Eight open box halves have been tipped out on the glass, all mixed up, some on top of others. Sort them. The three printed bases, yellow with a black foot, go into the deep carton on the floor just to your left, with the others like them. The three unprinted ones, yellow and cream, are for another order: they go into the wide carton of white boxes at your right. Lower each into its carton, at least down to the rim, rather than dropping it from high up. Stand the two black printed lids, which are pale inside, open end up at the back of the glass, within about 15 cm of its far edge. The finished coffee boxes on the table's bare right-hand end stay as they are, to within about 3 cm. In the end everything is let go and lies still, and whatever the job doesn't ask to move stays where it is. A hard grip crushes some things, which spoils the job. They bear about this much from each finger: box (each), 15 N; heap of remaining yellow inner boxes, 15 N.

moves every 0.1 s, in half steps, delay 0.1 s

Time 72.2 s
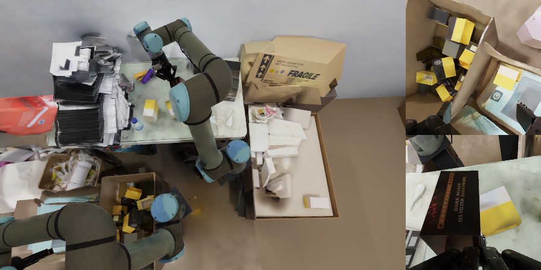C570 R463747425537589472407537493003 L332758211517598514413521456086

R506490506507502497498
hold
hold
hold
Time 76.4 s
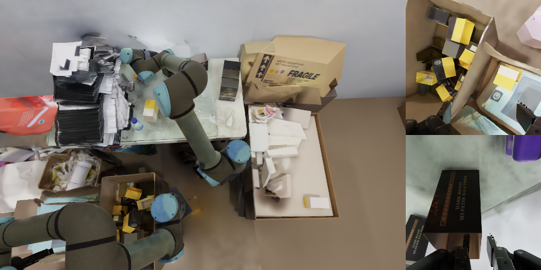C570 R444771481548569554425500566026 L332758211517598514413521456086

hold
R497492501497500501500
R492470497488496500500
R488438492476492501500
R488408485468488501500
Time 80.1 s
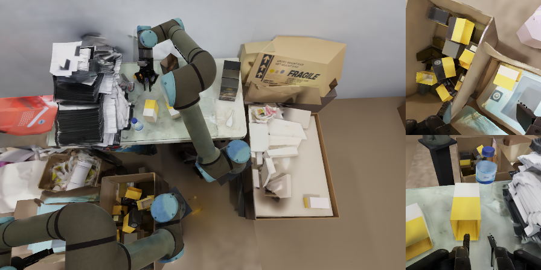C570 R422765421493572431400500509026 L332758211517598514413521456086

hold
hold
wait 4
R495522482499498497500
R485574440499498494500
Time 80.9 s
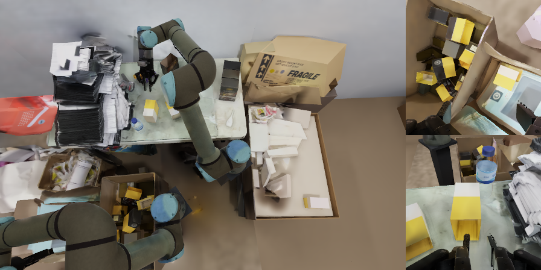C570 R422766420493572430400500509026 L332758211517598514413521456086

R479618397499496490500
R484608401500498493500
R492552447
R497510486
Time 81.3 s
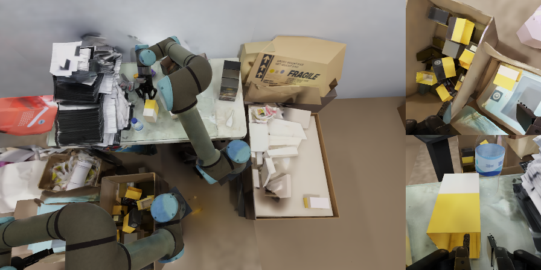C570 R419784406498571430400505508026 L332758211517598514413521456086

R497494501
R498494499
R498494499
hold
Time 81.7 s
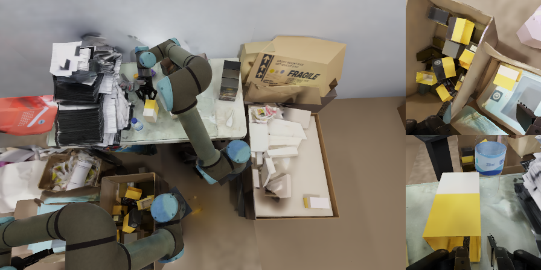C570 R419784405498571430400504508026 L332758211517598514413521456086

hold
hold
R500500500500500500475
R500500500500500500475
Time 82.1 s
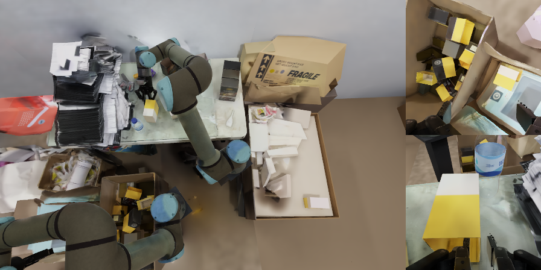C570 R419784405498572430400504508026 L332758211517598514413521456086

R500500500500500500476
R500500500500500500492
hold
hold
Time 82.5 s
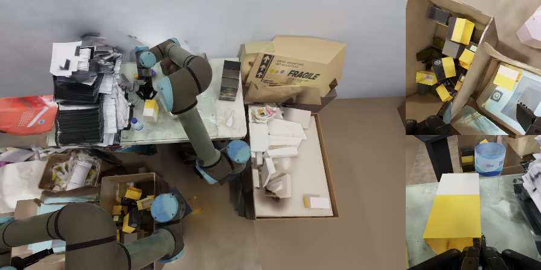C570 R419784405498572430400504508003 L332758211517598514413521456086

R516480513
R559422541502504501498
R621346575504510501498
R681282586504516501498
R631348553503512499498
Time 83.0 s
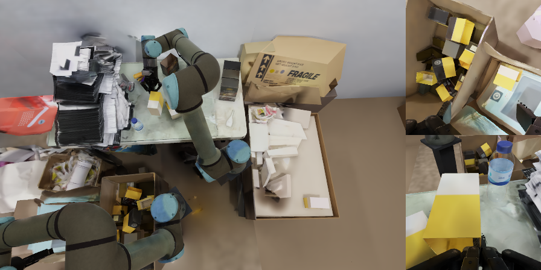C570 R433766413495572431401504512003 L332758211517598514413521456086

R647338532502512501498
R668322507502514501498
R649342507503512502498
R627366485504512501498
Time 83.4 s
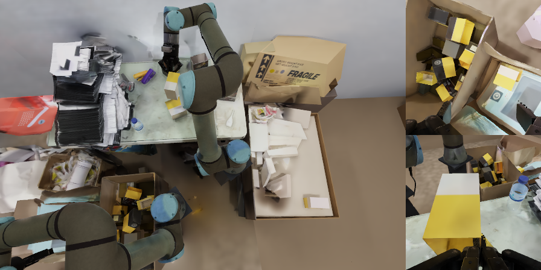C570 R462733419489573433402503520003 L332758211517598514413521456086

R611384473503510499498
R614384469500510500498
R550450483
R512488496
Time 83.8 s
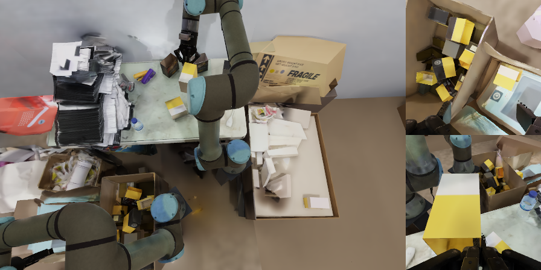C570 R481714414485574435404503526003 L332758211517598514413521456086

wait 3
R507502507
R528510523503504499498
R559524548503508499498
R595538570503514499498
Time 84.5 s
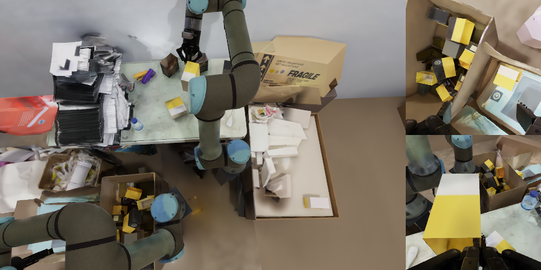C570 R485713416484575435404503528003 L332758211517598514413521456086

R630548586500518500498
R666558593502522501498
R701568592502524501498
R733576582503526499498
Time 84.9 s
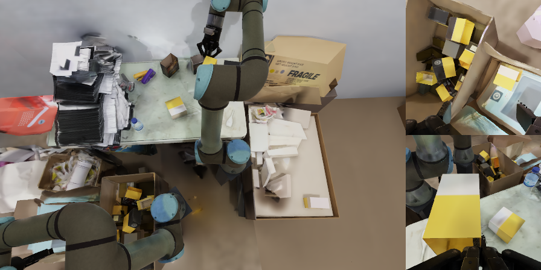C570 R510722431476575439408502539003 L332758211517598514413521456086

R761584562501528498498
R784590534500530500498
R801592502500532500498
R696560490500520500498
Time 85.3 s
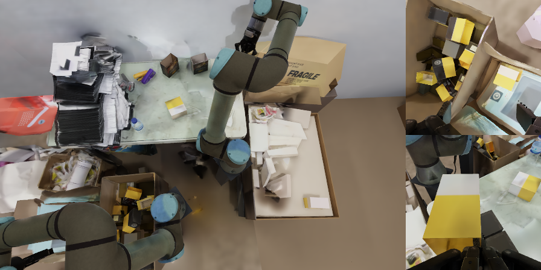C570 R558737441466576445416502555003 L332758211517598514413521456086

R697562467500520500498
R724574437499524502498
R698566439499522502498
R685564419499522502498
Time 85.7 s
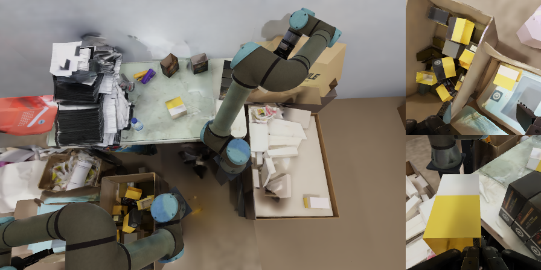C570 R604751432457576452427502568003 L332758211517598514413521456086

R698570389500524500498
R675562398499522502498
R652560385499518502498
R656566358499520502498
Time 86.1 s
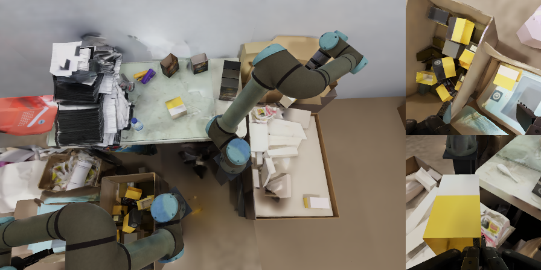C570 R630760417452576457435502576003 L332758211517598514413521456086

R698586298499528502498
R658578300498526503498
R625570310498524503498
R595560330498520503498
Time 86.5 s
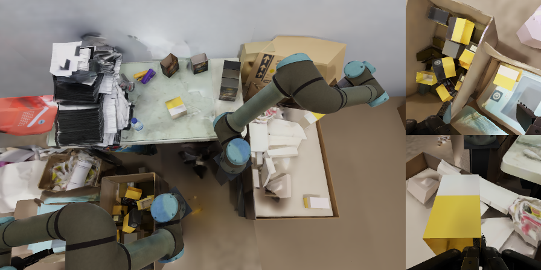C570 R660773384445575464447502585003 L332758211517598514413521456086

R570550357501516503498
R545538391501512503498
R528524432500508500498
R510514471
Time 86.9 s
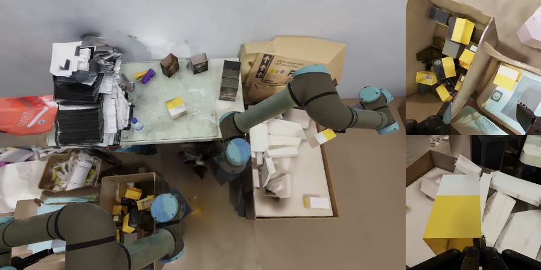C570 R672780360441575470456501590003 L332758211517598514413521456086

R502508494
R498504499
R498504499
hold
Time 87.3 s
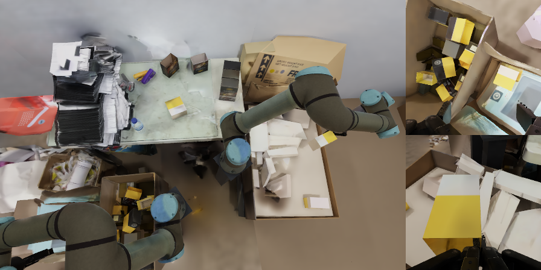C570 R673781357441575470457502590003 L332758211517598514413521456086

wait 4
R511524469501502503498
R530580388501510503498
R542648291499520504498
R528614334501516503498
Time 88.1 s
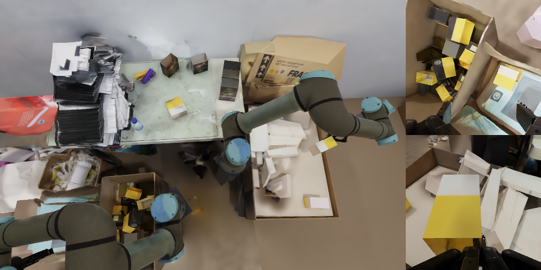C570 R676790345438574473460501592003 L332758211517598514413521456086

R507626318499518504498
R487624316499518504498
R478628308499520504498
R483560412501508503498
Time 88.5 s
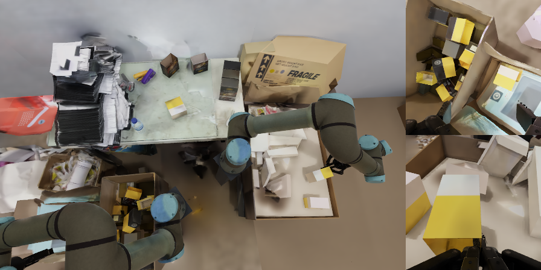C570 R676818306433572481474500596003 L332758211517598514413521456086

R497516479
hold
hold
hold
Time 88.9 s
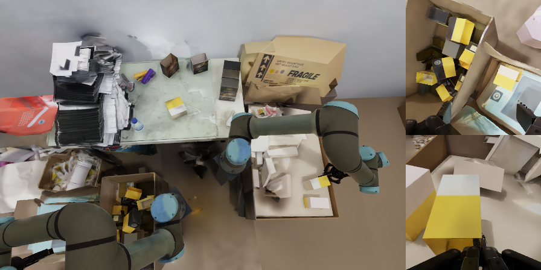C570 R676820303432572482474500597003 L332758211517598514413521456086

hold
R500498500500500500523
R500498500500500500523
R500498500500500500523
R500498500500500500510
